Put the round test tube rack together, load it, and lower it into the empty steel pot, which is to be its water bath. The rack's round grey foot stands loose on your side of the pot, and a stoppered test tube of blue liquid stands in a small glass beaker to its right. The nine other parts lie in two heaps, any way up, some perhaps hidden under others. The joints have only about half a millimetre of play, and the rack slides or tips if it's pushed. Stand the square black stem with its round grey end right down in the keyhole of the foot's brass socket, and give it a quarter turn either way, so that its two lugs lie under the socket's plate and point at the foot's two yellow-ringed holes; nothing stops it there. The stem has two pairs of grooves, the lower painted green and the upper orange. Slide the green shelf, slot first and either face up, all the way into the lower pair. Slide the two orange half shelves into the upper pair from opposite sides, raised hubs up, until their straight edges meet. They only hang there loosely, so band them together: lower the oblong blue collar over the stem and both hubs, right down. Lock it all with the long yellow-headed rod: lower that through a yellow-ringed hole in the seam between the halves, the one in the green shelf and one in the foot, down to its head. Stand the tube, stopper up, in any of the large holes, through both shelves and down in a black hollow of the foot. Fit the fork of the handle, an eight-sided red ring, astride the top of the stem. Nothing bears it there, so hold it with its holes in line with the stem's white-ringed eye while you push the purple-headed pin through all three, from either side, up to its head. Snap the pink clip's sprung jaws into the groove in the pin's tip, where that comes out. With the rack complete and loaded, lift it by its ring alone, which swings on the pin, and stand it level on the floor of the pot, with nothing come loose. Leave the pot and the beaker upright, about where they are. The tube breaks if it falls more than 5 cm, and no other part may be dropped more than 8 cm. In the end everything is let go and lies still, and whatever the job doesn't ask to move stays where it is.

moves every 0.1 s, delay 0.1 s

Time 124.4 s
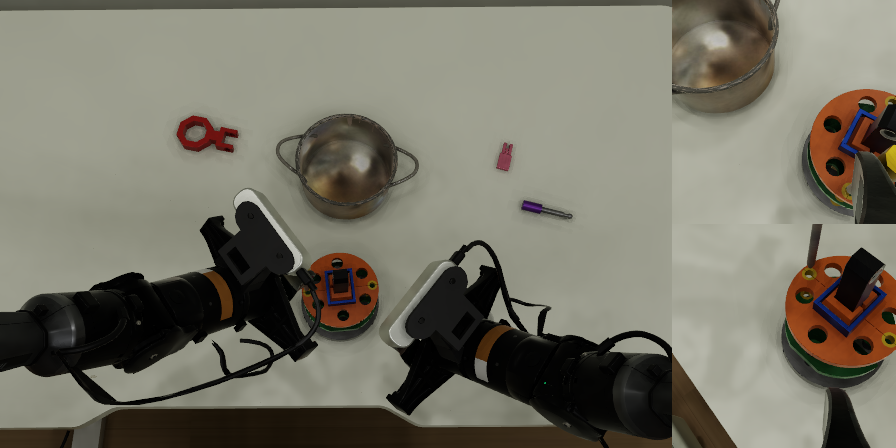C568 R518686301444571543562501578042 L492685312558569543559500420011

L500503497
L500503496
L499503496
L499503496
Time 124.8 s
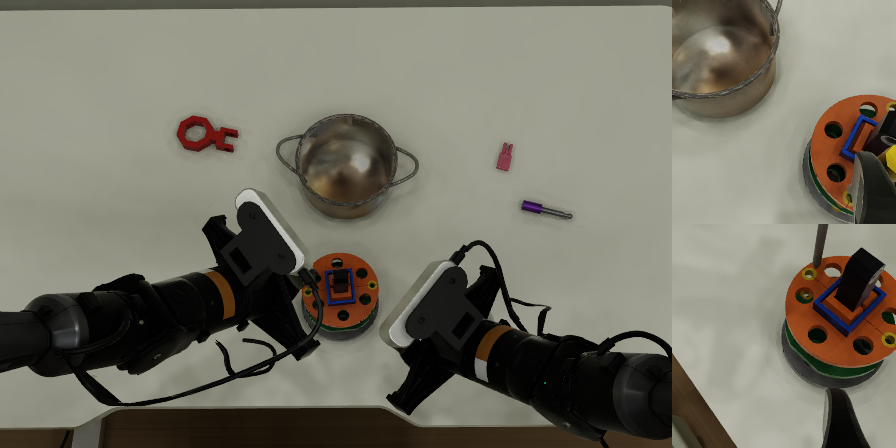C568 R518686301444571543562501578042 L492685312559569543560500420011

L499503497
L499502498
L499502499
L499502499
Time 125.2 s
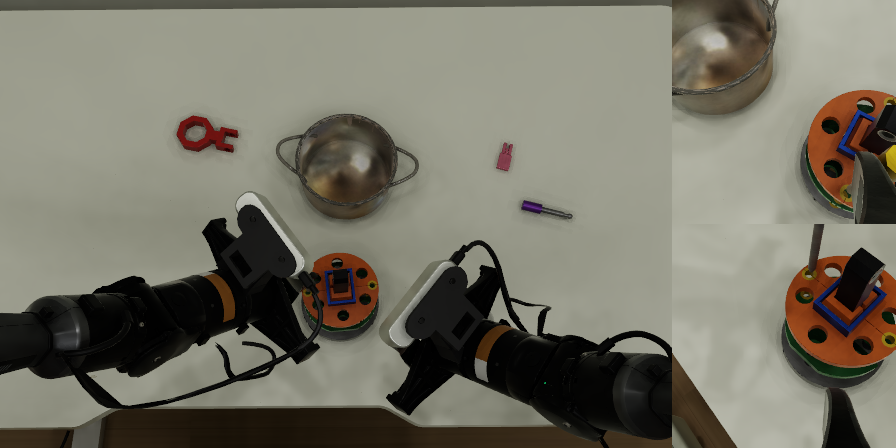C568 R518686301444571543562501578042 L492685312558569543559500419011

L500503500
L500503500
L500503501
L499503501
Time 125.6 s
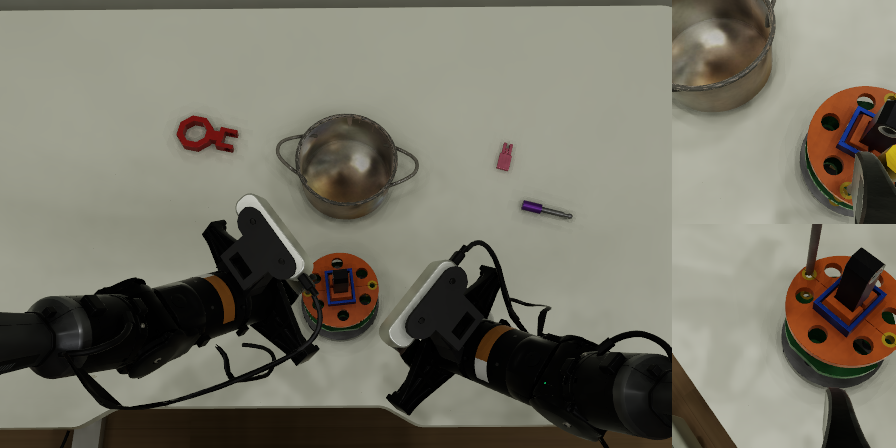C568 R518686301444571543562501578042 L492686311558569543559500419011

L499503501
L499502501
L499501501
hold
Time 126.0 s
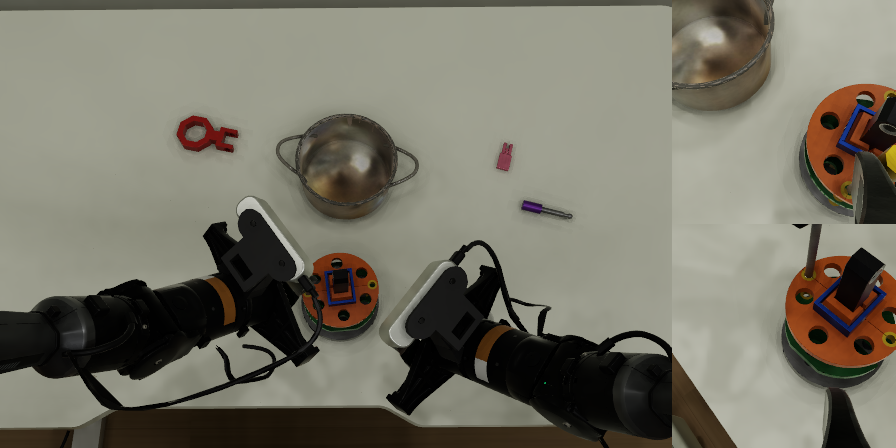C568 R518686301444571543562501578041 L492687311558569543559500419011

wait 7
L501502500501500500500
L501504500
L501507500
L501508499
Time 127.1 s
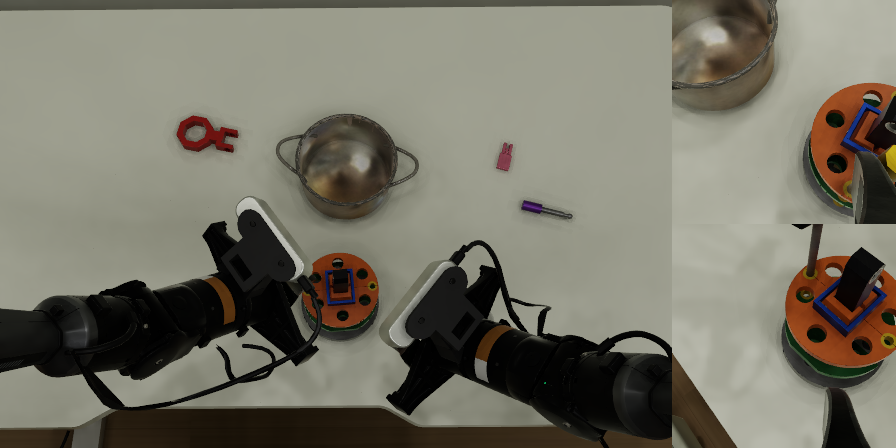C568 R518686301444571543562501578041 L492688312558569543559501419011

L501506499
L500506499
L500507499
L500506499
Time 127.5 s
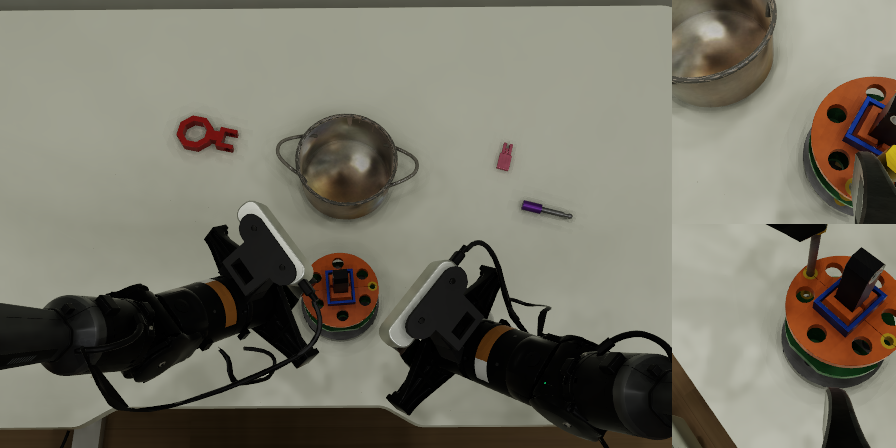C568 R518686301444571543562501578041 L492690312558569543559501419011

L500506500
L500507500
L500506500
L500506500
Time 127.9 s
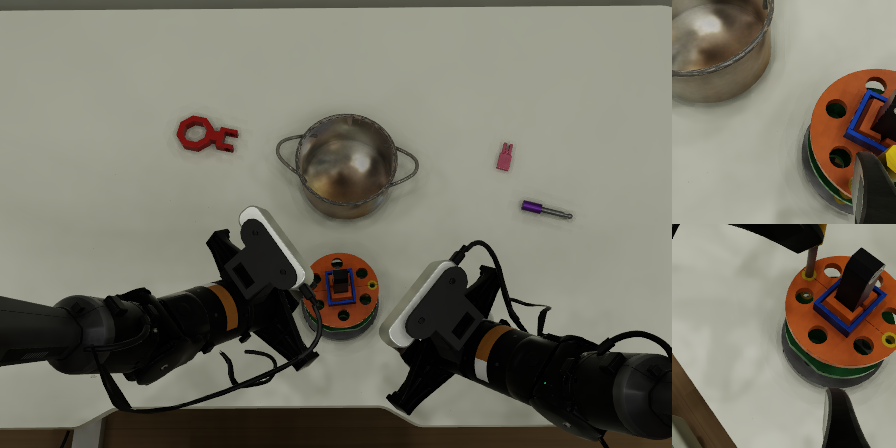C568 R518686301444571543562501578041 L492693311558569543559501419011

L500507501
L500506501
L500506501
L500507501
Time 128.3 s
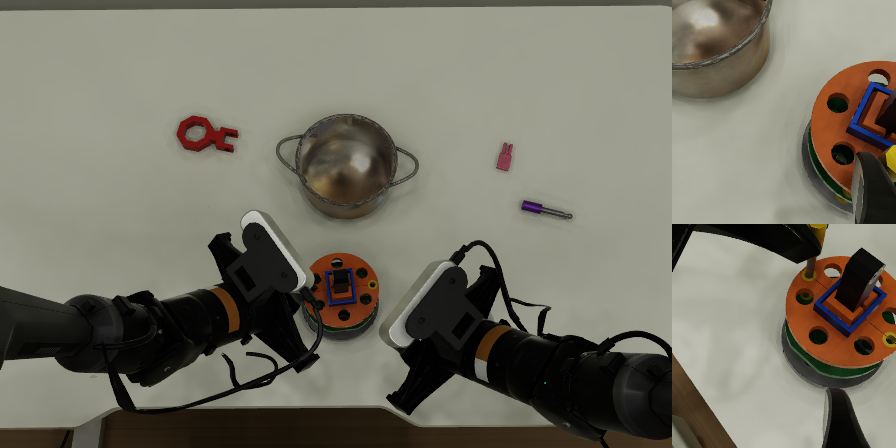C568 R518686301444571543562501578041 L492695311558569543559501419011

L499506501
L499506500
L500506500
L500506500
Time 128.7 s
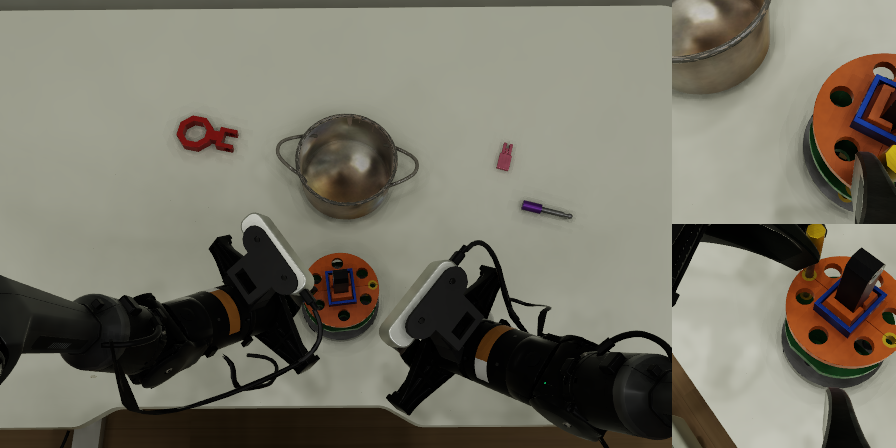C568 R518686301444571543562501578041 L492697311558569543559501419011

L500506501
L499506500
L499504500
hold
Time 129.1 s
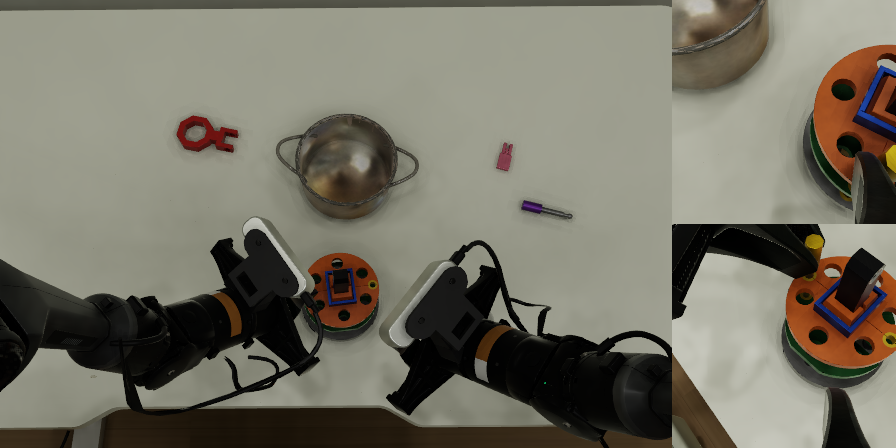C568 R518686301444571543562501578041 L492699311558569543559500419011

hold
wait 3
L500501500
L500502500
L500503500
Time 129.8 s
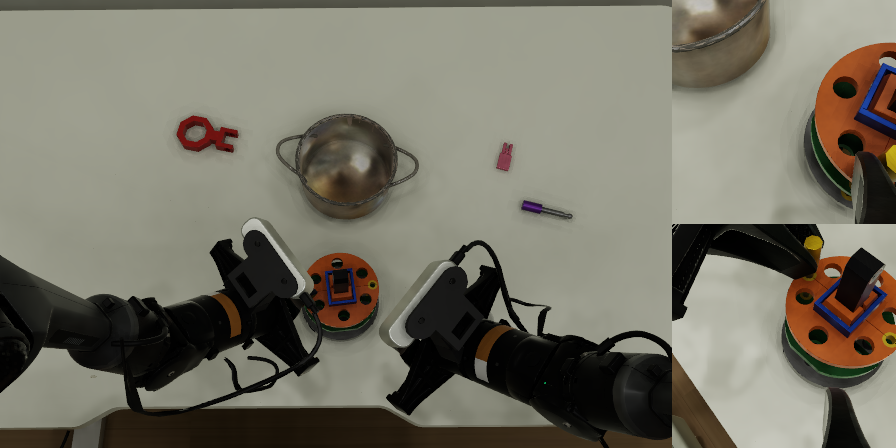C568 R518686301444571543562501578041 L492700311558569543559500419011

L500504500
L500504500
L500504500
L500504500
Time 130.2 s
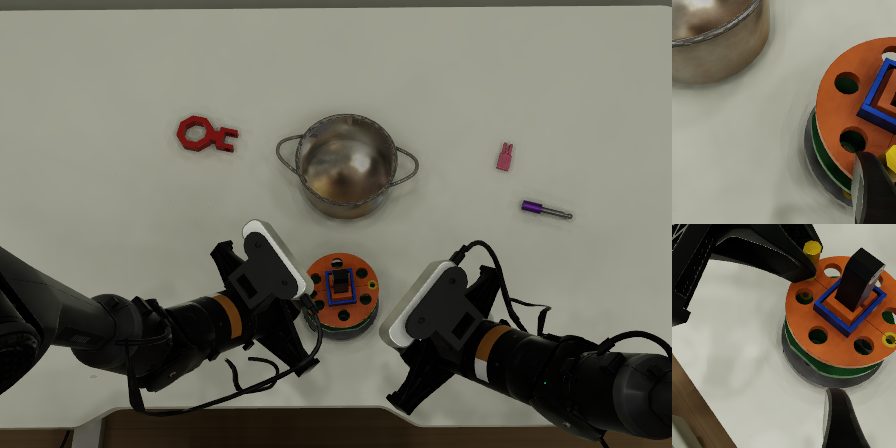C568 R518686301444571543562501578041 L492701311558569543559500419011

L500504500
L500503500
hold
hold
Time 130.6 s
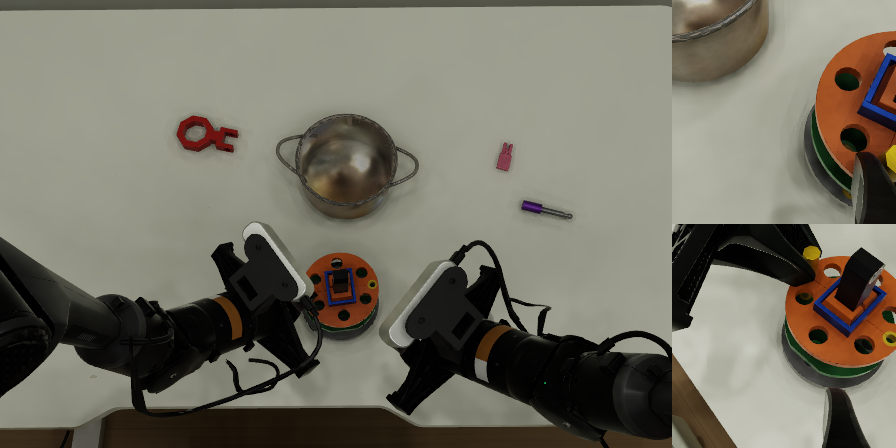C568 R518686301444571543562501578041 L492702311559569543559500419011

hold
hold
L500500501500500500514
L500500501500500500510
L500500500500500500505
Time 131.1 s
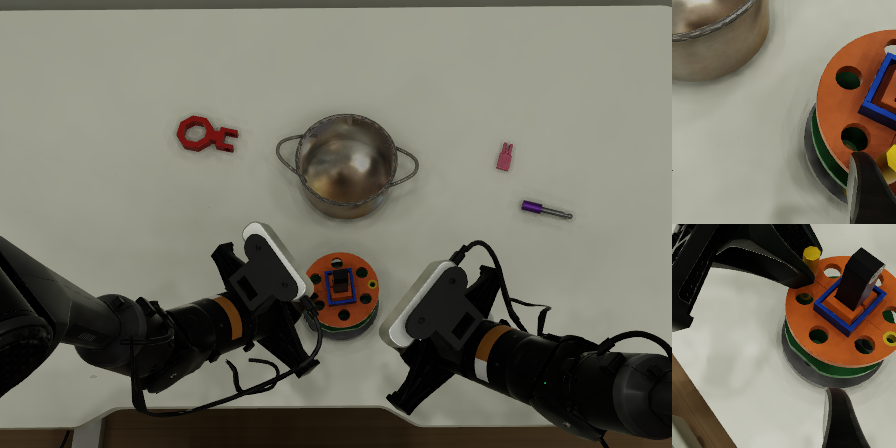C568 R518686301444571543562501578041 L492702311558569543559500419018

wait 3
L499497498
L497494496
L492489493
L489485490
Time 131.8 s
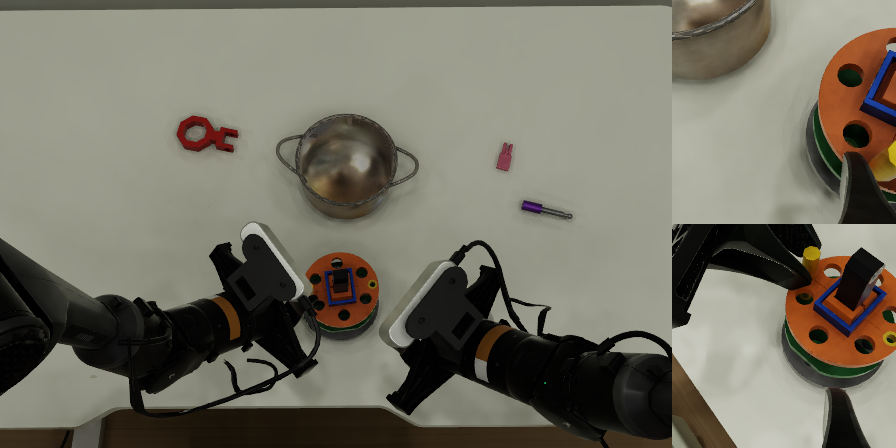C568 R518686301444571543562501578041 L491701311558568544559501420020

R502504500501496493495 L485483488502505498500
R504507499502491487495 L482482487503510496500
R510511498503484477492 L485483485505516493500
R513512498503478470492 L491483484506519489500
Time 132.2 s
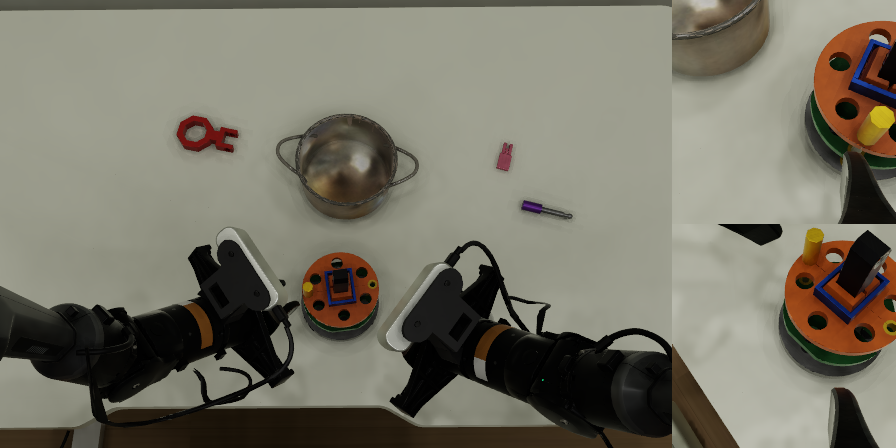C568 R519688300448575540558496582036 L486696308562566542555501416020

R519510498503473464494 L496485484504517489500
R525506499503470461500 L499487485502514490500
R530499500502468459500 L501493489500509494500
R533493499499468460500 L501496493500504497500
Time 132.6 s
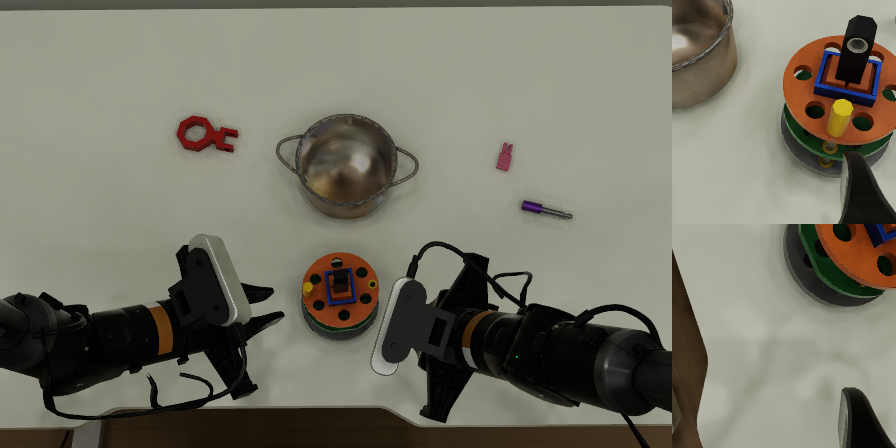C568 R525693299471591529525478594029 L484692305575557533540501408020

R533489500498473464500 L501498496
R533487503498476468500 L500500497
R526492504499482476500 L500499498
R520498505499488482500 L500499498
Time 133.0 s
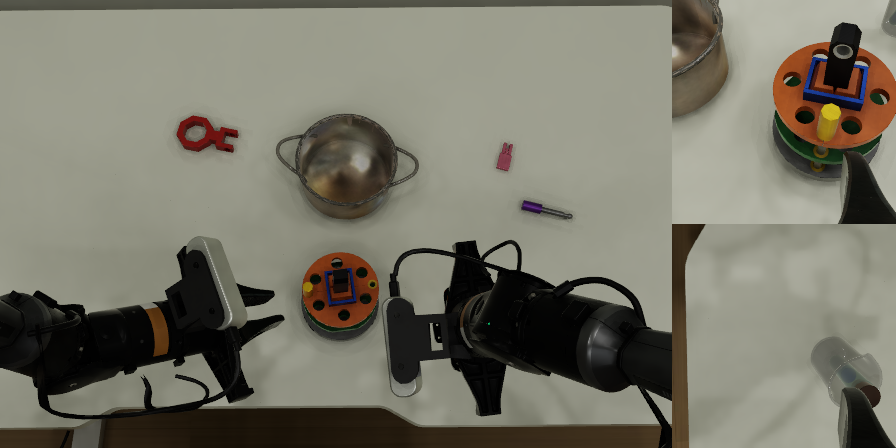C568 R535691299499598521487480597029 L484692304577556531538500407020

R512505505499493490500 L500499498
R507508505500497494500
R503505504
R502502503
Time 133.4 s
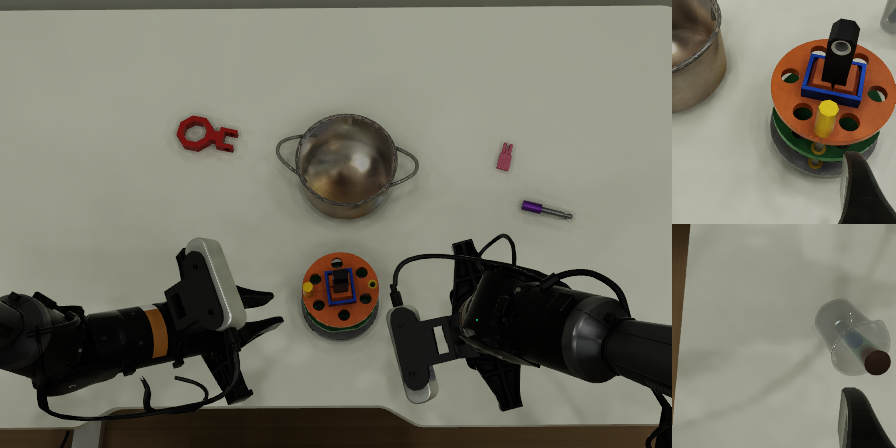C568 R539692299509598520476483596029 L483692304576557531538500407020

R501500502
hold
hold
hold
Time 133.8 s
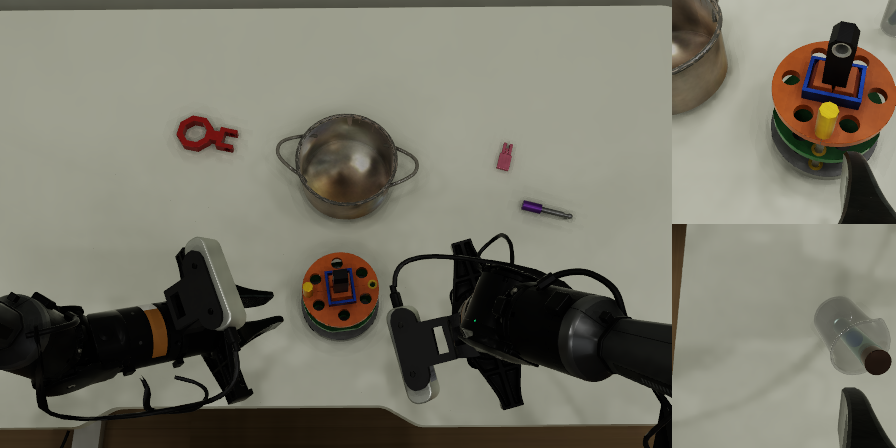C568 R539693299509598520475483595029 L484692304577556531538500408020

R501505503
R501511504
R501517506
R502520506
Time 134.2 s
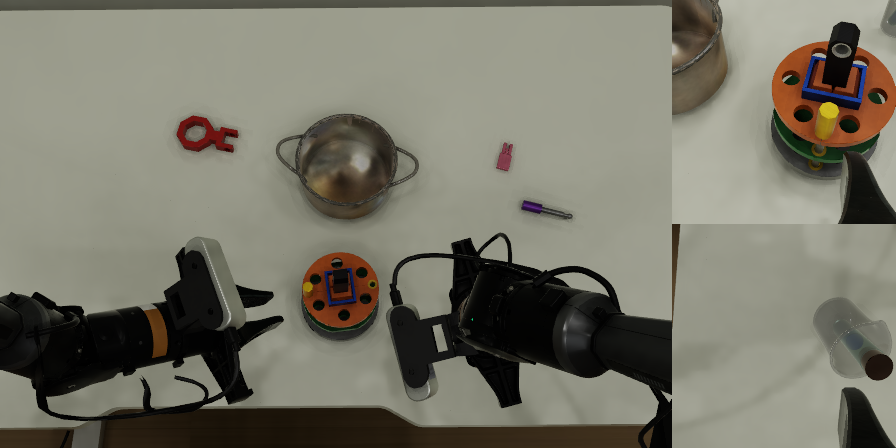C568 R539695300510597520476483596029 L484692304577556531538500408020

R503520505
R503519504
R502515503
R502512502
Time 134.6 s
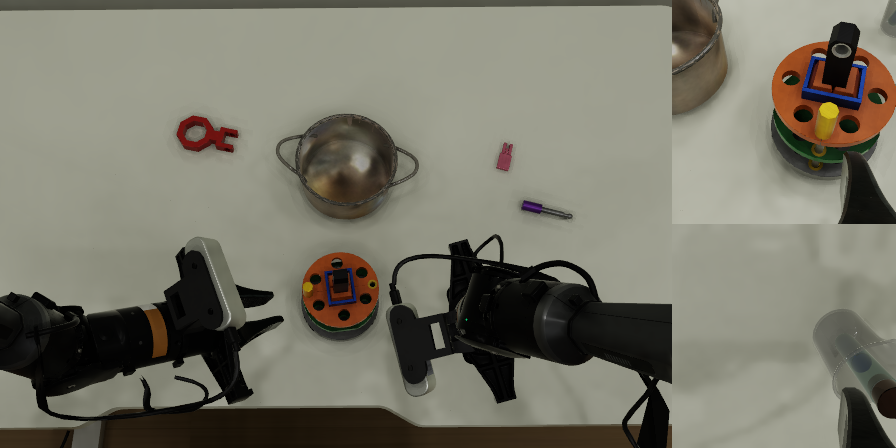C568 R539701302510597520476483596029 L484692304577556531538500408020

R502507500
R502504499
R502502499499500500495
R502501499499500500495
